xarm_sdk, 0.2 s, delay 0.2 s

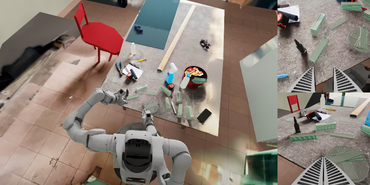R 417 -41 65, 83 17 -53, 21 -98 1, 0. L 475 143 118, 42 -31 -85, -62 -78 -2, 43. Camera -161 -2 1323, 52 2 -85, 7 -100 2
right.set_servo_cartesian([417.4, -41.2, 64.6, 179.3, -58.2, 12.5])
right.set_gripper_position(0)
left.set_servo_cartesian([475.0, 143.3, 117.6, -178.8, -31.5, -38.9])
left.set_gripper_position(307)

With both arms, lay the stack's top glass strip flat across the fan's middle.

right.set_servo_cartesian([417.9, -41.6, 63.7, 179.6, -58.1, 12.2])
left.set_servo_cartesian([527.4, 124.9, 107.8, -176.6, -21.2, -53.1])
left.set_gripper_position(313)
